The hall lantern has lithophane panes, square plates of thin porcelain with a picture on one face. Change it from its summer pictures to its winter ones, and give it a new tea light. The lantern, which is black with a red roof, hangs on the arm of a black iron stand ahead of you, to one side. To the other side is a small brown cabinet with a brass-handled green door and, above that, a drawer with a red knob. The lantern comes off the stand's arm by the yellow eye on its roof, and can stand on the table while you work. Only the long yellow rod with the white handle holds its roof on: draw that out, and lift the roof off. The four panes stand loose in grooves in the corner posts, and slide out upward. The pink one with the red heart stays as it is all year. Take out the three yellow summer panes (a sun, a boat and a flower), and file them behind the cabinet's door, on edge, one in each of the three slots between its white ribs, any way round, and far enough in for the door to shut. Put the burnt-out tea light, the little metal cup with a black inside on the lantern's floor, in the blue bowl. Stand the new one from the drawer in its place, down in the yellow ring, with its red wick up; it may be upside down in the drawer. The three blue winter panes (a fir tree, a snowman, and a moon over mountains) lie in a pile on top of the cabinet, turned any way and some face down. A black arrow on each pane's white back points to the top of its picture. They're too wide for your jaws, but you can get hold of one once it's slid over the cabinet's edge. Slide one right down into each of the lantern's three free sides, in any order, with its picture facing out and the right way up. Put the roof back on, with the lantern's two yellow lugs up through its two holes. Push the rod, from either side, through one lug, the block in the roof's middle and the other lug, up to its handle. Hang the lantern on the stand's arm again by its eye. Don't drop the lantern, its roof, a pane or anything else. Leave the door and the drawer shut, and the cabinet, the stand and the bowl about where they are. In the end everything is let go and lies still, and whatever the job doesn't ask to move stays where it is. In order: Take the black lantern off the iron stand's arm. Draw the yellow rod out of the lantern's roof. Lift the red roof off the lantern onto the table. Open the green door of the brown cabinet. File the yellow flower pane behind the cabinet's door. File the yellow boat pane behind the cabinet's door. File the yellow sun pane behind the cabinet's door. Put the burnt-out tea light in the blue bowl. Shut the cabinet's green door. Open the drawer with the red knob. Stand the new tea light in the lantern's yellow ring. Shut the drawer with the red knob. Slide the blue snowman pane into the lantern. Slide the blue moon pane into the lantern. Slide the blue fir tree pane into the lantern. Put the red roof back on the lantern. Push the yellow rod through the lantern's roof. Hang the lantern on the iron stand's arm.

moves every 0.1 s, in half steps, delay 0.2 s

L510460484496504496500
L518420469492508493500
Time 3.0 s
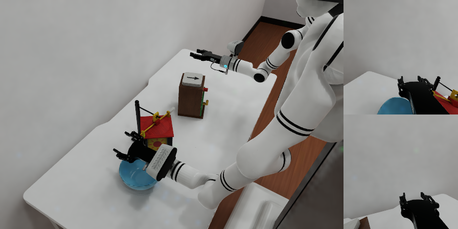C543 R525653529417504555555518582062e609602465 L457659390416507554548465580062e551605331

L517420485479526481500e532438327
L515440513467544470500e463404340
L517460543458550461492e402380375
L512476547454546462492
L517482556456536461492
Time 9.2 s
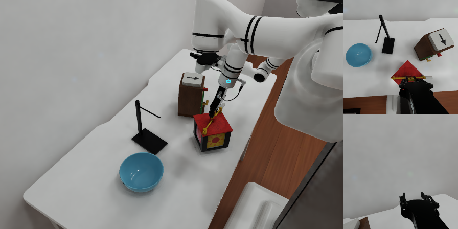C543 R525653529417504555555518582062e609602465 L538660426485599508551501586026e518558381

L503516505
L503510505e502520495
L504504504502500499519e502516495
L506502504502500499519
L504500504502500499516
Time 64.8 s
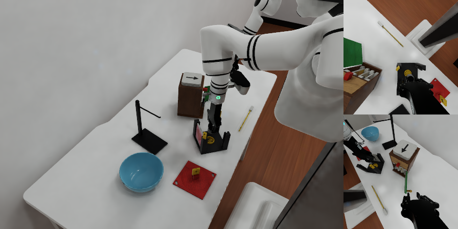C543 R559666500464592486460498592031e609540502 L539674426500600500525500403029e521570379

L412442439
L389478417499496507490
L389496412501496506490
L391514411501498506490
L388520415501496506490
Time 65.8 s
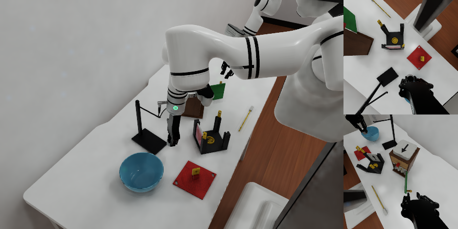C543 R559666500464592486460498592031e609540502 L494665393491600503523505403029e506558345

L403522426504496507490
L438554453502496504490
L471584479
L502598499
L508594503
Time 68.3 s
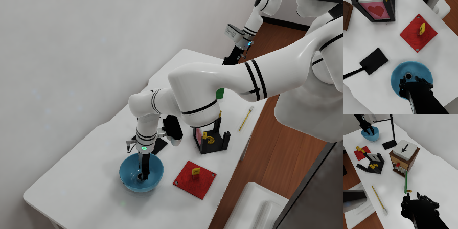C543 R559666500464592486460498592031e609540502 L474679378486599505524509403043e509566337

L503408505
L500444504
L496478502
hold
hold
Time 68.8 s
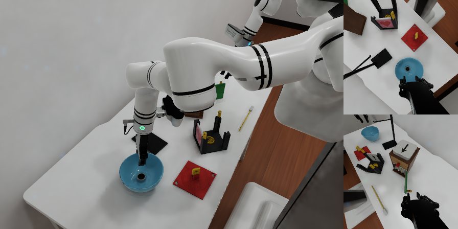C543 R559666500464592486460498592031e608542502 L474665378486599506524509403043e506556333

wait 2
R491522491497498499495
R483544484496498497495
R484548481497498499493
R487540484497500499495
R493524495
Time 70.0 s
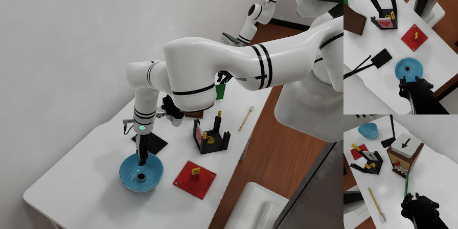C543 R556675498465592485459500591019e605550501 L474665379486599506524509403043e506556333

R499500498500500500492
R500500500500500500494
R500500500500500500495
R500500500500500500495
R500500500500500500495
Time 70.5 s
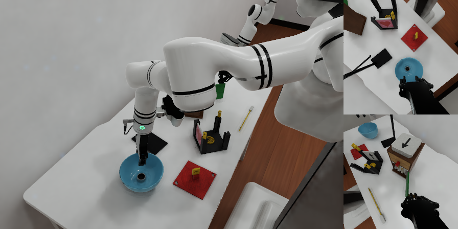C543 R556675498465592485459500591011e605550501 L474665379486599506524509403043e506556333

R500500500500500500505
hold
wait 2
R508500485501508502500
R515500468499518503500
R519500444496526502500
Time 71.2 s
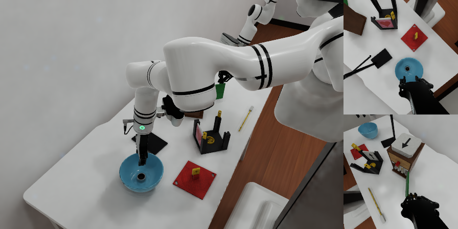C543 R556675497464592486461499592011e607550501 L474665379486599506524509403043e506556333

R516502425495528503500
R505502412493528504500
R497502414496528504500
R484502419497528504500
R475500419496528504500
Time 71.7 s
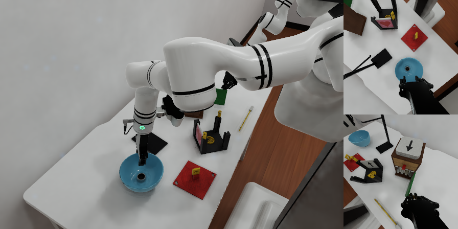C543 R557675480458591496489499599011e616558502 L474665379486599506524509403043e506556333

R464500428497526504500
R454500431497526504500e462564472
R443500430496524506500
R437498428495522507500
R437500436494520505500
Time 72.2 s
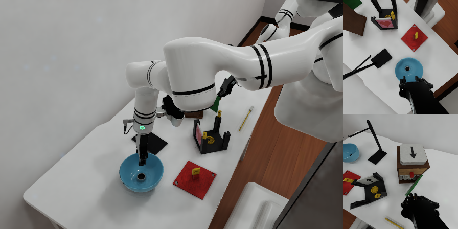C543 R547675471456589511518497598011e613572496 L474665379486599506524509403043e506556333

R436500443494518505500e437534458
R452500457495514503500
R468500471496508502500
R482500478495502503514
R489500479495496503512
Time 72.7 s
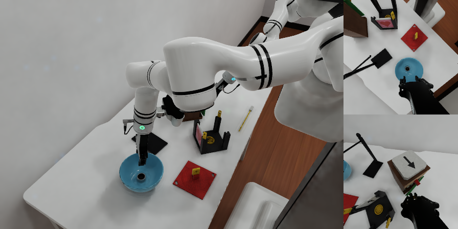C543 R536675466456588518534498594011e603580490 L474665379486599506524509403043e506556333

R495500480496496502510
R498502479496496500500
R498502479496496500500
R498502479496496500500
R498502479496496500500
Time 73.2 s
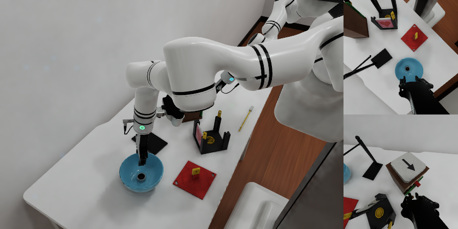C543 R535675466456588518534498594020e602580489 L474665379486599506524509403043e506556333

R498502479496496500500
R498502479496496500500
R498502479496496500500
R498502479496496500500
R498502479496496500500
R498502479496496500500
R498502479496496500500
R498502479494496501500
R498502479494496501500
R498502479496496500500
R498502479
R498502479
R498502479496496500500
R498502479496496500500
R507486479
R515468477
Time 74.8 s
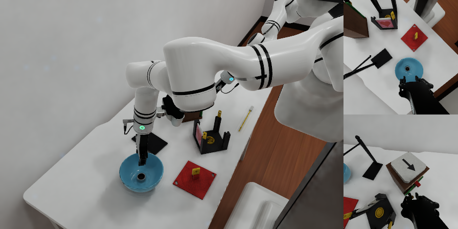C543 R536674465456588517534498594020e603579490 L474665379486599506524509403043e506556333

R524450486
R532442497
R527448513511498517507
R517458534521496532507
R510480551512484538506
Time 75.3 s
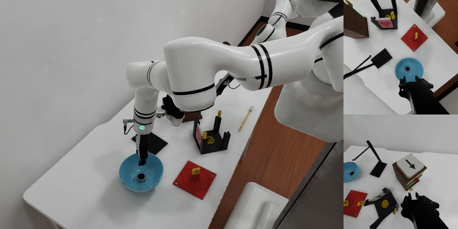C543 R541663464448583519531498595026e610576494 L474665379486599506524509403043e506556333

R495490558502470539500
R504500554504480521500e580462530
R514504529504494503500
hold
hold
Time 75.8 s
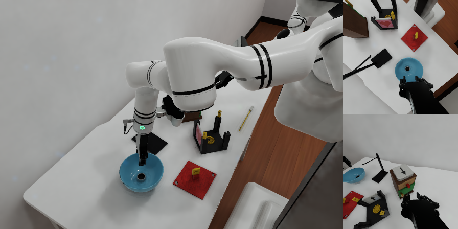C543 R541661472431571513518500598029e626574498 L474665379486599506524509403043e506556333

hold
hold
R484498508501474502500
R470498517502448504500
R470498529505438502500
R477502516505436497500
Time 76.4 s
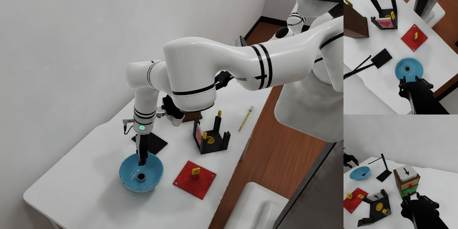C543 R538660472428569499500502600029e626570500 L474665379486599506524509403043e506556333

R490504507503462496500
R506508508501492497500
R508506498
R502502499
hold
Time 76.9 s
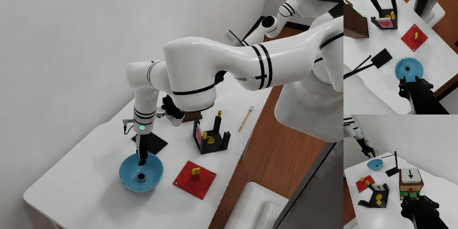C543 R535660474431570481473500596029e628566501 L474665379486599506524509403043e506556333

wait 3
R485516492500498500495
R471530483497498499495
R470528484
R475522490
R484514499503500501500
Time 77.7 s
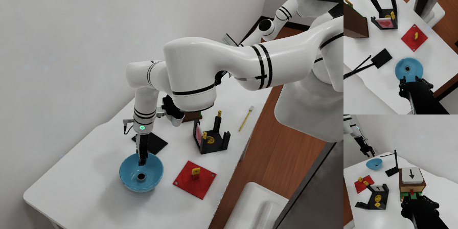C543 R530665472432570480472501596025e626569500 L474665379486599506524509403043e506556333

R491508500
R496502500500500500494
R496500502500500500494
R498498501500500500488
R498498501500500500489
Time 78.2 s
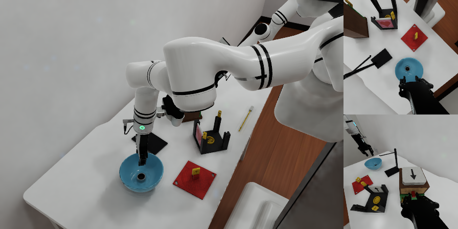C543 R529667472432570480472500596021e624572499 L474665379486599506524509403043e506556333

R498500501500500500491
R500500500500500500493
R500500500500500500495
R500500500500500500495
R500500500500500500504
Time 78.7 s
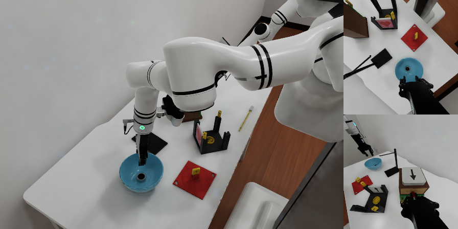C543 R529667472432570480472500596012e623572499 L474665379486599506524509403043e506556333

hold
hold
hold
R509500504
R520502508
R538502513
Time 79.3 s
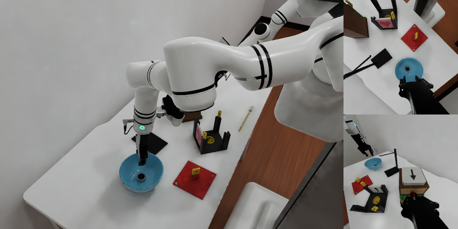C543 R530667472432570480472500596012e626572499 L474665379486599506524509403043e506556333

R548502516500502500500
R553502516
R551502517
R550502515
R549502513
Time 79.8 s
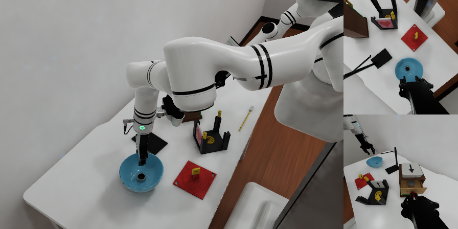C543 R540667476431570480473500596012e636573498 L474665379486599506524509403043e506556333

R530502507499500498519
R513502503499500498519
R501500502502500499514
R500500504
hold
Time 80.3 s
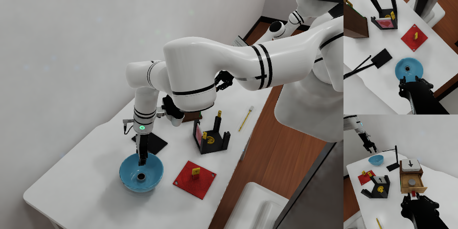C543 R545667477432571480473500596029e642572496 L474665379486599506524509403043e506556333

hold
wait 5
R520470508502496495500
R535438516502494490500
R504434503503490479514
R485452505507496474514
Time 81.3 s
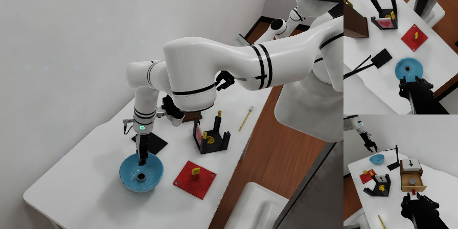C543 R549662477435573479471501596029e637563499 L474665379486599506524509403043e506556333

R453440499512490474509
R453444505509494478500
R438466484512496474500
R451490491515500477500
R426498477525498470500
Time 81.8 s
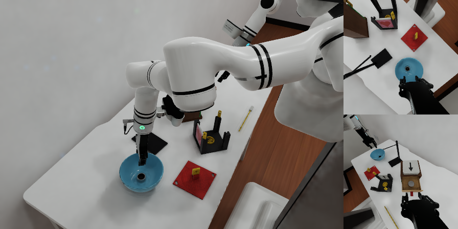C543 R545654477460590483472505596042e605534497 L474665379486599506524509403043e506556333

R446500482518500478500
R460492473509492496500
R499502494
R504502498
hold
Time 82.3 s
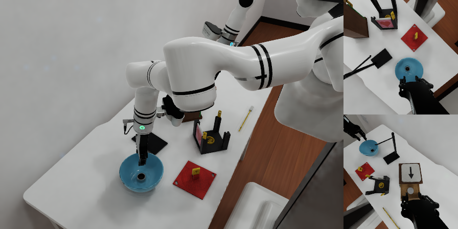C543 R537654475470595492472499596042e583526483 L474665379486599506524509403043e506556333

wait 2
R495528494
R488554490499500498500
R487558491
R487546493
R492528497
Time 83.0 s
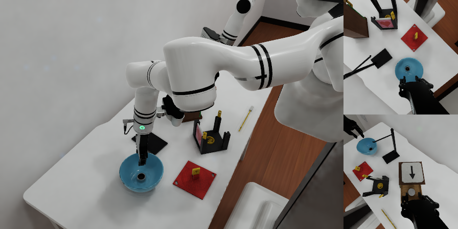C543 R534661474470595492472499596042e581531483 L474665379486599506524509403043e506556333

R495516498
R496506500500500500478
R498502501500500500478
R500500500500500500485
R500500500500500500492
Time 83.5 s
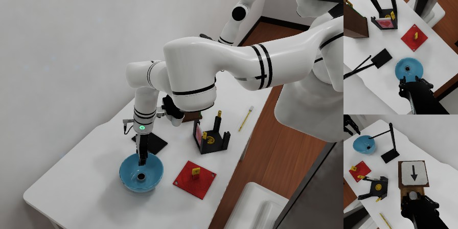C543 R533665474470595492473499596029e579535482 L474665379486599506524509403043e506555331

R500500500500500500492
R500500500500500500492
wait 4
R496458502 L534468523518490478500
R494414505499502503490 L567436545539482456500
R487394487479510502490 L573422548546474448500
R492398466458518496490 L578430539542474445500
R496418457442526491490 L580434547544476445500
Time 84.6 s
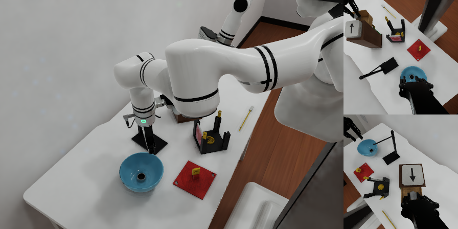C543 R532650469471594482475510596029e585531486 L487652389513594531539524411043e508557326

R497436450433528491490 L577434551547476445500
R500446446428526495490 L575438552547476445500
R504450449426524499490 L574438555546478444500
R502452450426522504490 L569440557546480444500
R503454447428520507490 L565440559547480445500
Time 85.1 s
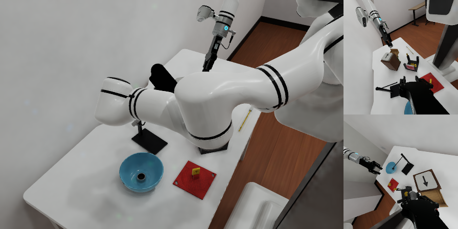C543 R530634456466574441493560580029e598538496 L504636402539564567565532431043e513566320

R500454446428520509490 L561442559547480443500
R498454447428522509490 L559442560547480443500
R497454450428522509490 L554444563545482442500
R497454450428522509490 L551442562546484444500
R497452454429522511490 L542456562535488458500
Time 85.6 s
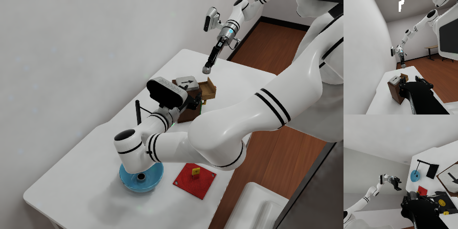C543 R529620444449523417496595530029e607563498 L518620417544509590588518455043e522584324

R497450459430522512490 L537468564523492471500
R497472477459514507490 L518482540511496486500
R501494488487504500490 L509492513504498496500
hold
hold
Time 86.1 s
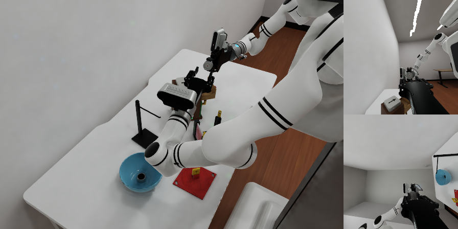C543 R528612436437485424490599489029e612583491 L525613428537484591593506463043e529595331

hold
hold
L505498515
L515494530
L521492532
L518496527
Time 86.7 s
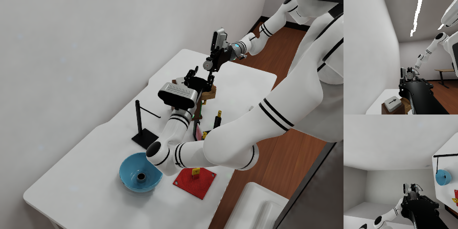C543 R528612436437485424490599489029e612582491 L526612431536484592593506464043e530595331

L511500517
L508500512
L507500505499502498477
L506500504500502500477
L505502502500502500484
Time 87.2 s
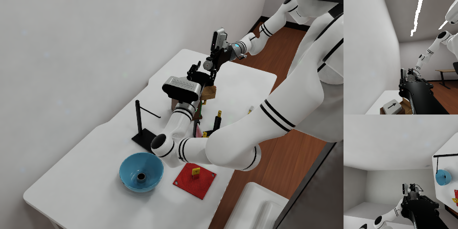C543 R528612436437485424490599489029e612582491 L527611434536484592593505464036e531596331

L503500501500502500491
L503500501500500500491
L503500501500500500491
hold
hold
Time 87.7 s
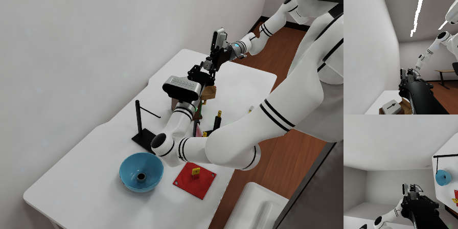C543 R528612436437485424490599489029e612582491 L528611434536484592593505464029e531596331

hold
hold
R500500500500500500518
R500500500500500500518
R500500500500500500514
hold
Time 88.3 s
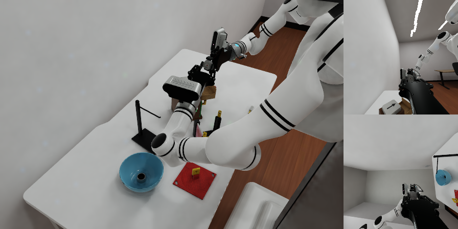C543 R528612436437485424490599489044e613582491 L528611434537484592593505464029e531596331

hold
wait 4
R522506531
R547514564503500501500
R553546574533504504496 L503524487483514520490
R545566567559506506500 L508546476466528539490
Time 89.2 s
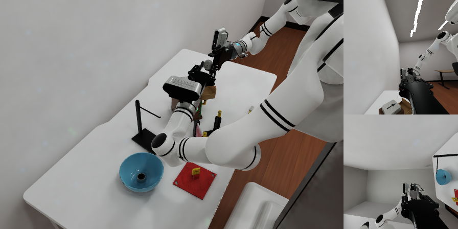C543 R534614444437488423489599493045e616579494 L529612434539486591592506462029e528592331

R538576566572506506492 L504552473461534551490
R537580564578504508493 L508552476462536550490
R538582562578502508492 L507554479461534546490
R538582566578502508495 L506554481461534546490
R538580566577502506495 L506554486461534548490
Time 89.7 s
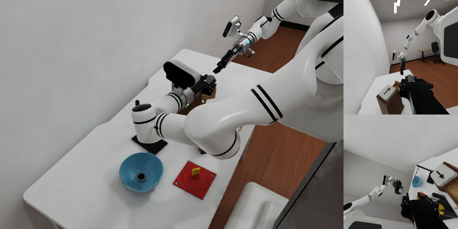C543 R543634458434530431480581555035e627568500 L532627428559535572571518432029e516579333

R538580566577500506500 L506554490461532548490
R533580562576498505500 L508554494461530548490
R528578560576500505500 L510556497462530550490
R521574559576498505500 L514558502463530552490
R520574557577496502500 L517558507463528552490
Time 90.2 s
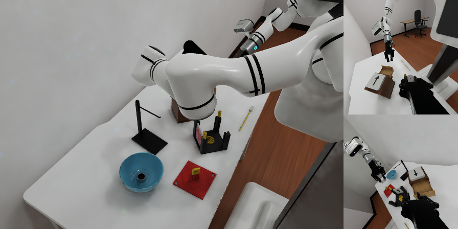C543 R549653473432564464474525593031e639560501 L534643424549580535545512411029e509563348

R509542531545498500500 L525560510467526555490
R504514504509502500500 L529562513472524556490e537474629
L532570511477522552490e555500624
L530582507478520546490
L523590502487514527490
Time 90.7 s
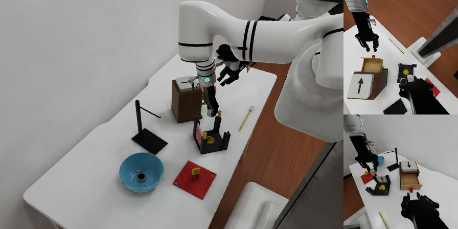C543 R551661479431570481473500596031e645563499 L537659425512599506530503405029e512557370

L517592503496506509490
L506594499
L508594498e536584496
L504574500e532572493
L503556496500498500490
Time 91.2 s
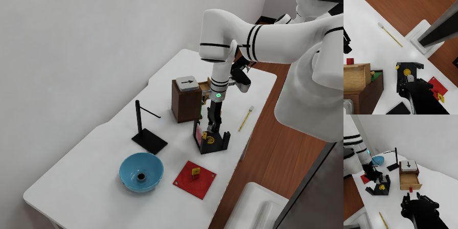C543 R551661479431570481473500596031e645564499 L539683426499600500524501403029e524568383

L500528500
L502510499
hold
hold
hold
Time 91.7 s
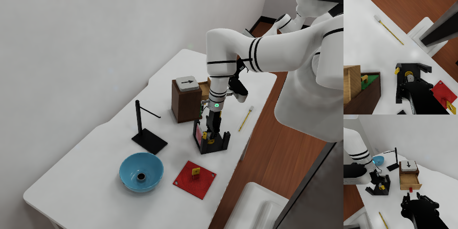C543 R551661479431570481473500596031e645564499 L539688426499600501525501403029e527575383

L502508499
L504514498
L504514498
L502512499
L503508501
L507506501e508516494
L510502502e508516494
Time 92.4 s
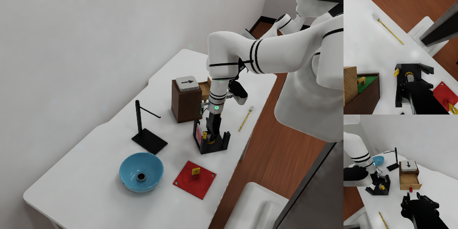C543 R551661479431570481473500596031e645564499 L539691426499600501524501403029e529577383

L511504499
L506504499
L504506500
L503506501
L500504500
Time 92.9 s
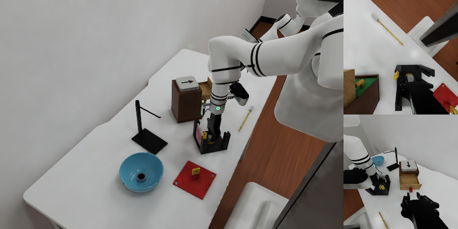C543 R551661479431570481473500596031e645564499 L540692426499600501524501403029e530579382

L500504500500500500514
L500502500500500500513
L503500501500500500510
hold
hold
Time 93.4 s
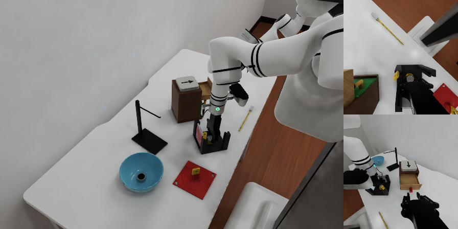C543 R551661479431570481473500596031e645564499 L540692426499600501524501403041e530579382

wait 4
L497486499
L492470497
L488476499
L491490500
hold
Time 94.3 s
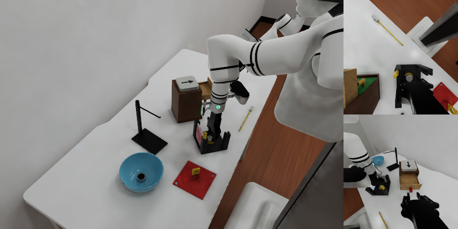C543 R551661479431570481473500596031e645564499 L539689426499600501524501403041e528578382

hold
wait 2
R482512491500498500494 L496452502
R463524485498498501494 L493402504501498502500
R461524484498498501495 L485380505503498501500
R470524490 L483380502503498501500
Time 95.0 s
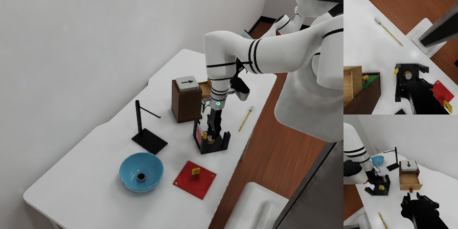C543 R547664477431570480472500596026e642566499 L540677426500600501526501403041e523572379

R485516496 L470420520512466492486
R492510497 L458458537522438482486
R496504497500500500475 L445494541524420477475
R499502498500500500475 L448510544523414475482
R500500500500500500487 L445526546524412477484
